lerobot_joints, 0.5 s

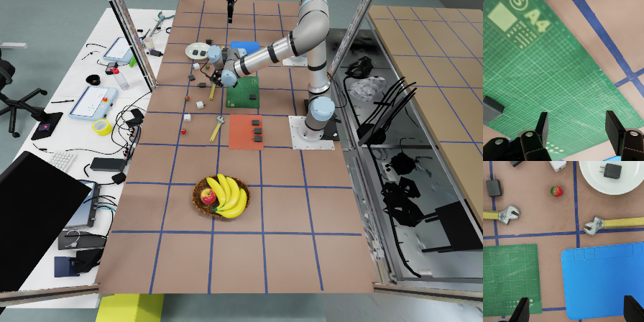R joints 94 -89 89 -92 -92 7, 502 -209 341, 4 -3 -100, -3 -100 3, 89. L joints -99 -113 -101 -68 68 -59, 493 56 85, -24 -33 -91, 79 -62 1, 58. Camera 438 1133 1019, -2 -48 -88, -100 -1 3
{"right_j1.pos": 94.5, "right_j2.pos": -89.1, "right_j3.pos": 88.7, "right_j4.pos": -92.4, "right_j5.pos": -91.5, "right_j6.pos": 6.7, "right_grip.pos": 100, "left_j1.pos": -99.4, "left_j2.pos": -113.5, "left_j3.pos": -101.3, "left_j4.pos": -67.7, "left_j5.pos": 68.3, "left_j6.pos": -58.9, "left_grip.pos": 66}

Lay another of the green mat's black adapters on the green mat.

{"right_j1.pos": 94.5, "right_j2.pos": -89.1, "right_j3.pos": 88.7, "right_j4.pos": -92.4, "right_j5.pos": -91.5, "right_j6.pos": 6.7, "right_grip.pos": 100, "left_j1.pos": -109.6, "left_j2.pos": -132.6, "left_j3.pos": -68.8, "left_j4.pos": -70.0, "left_j5.pos": 90.0, "left_j6.pos": -25.8, "left_grip.pos": 65}
